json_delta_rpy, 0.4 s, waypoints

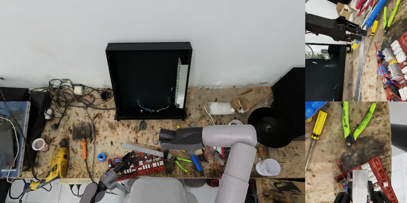R 286 -49 105, -14 1 -99, -96 24 13, 26. L 278 136 111, 71 -63 -31, -44 -6 -89, 39. Camera 70 26 1221, 45 0 -89, -1 -100 0

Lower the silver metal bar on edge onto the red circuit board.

{"right": {"position": {"x": 35.9, "y": 58.3, "z": 4.3}, "rotation": {"roll": 1.1, "pitch": 1.4, "yaw": 18.9}, "grip": 0.00}, "left": {"position": {"x": 20.5, "y": -26.2, "z": -9.1}, "rotation": {"roll": 0.9, "pitch": -12.1, "yaw": -1.3}}}
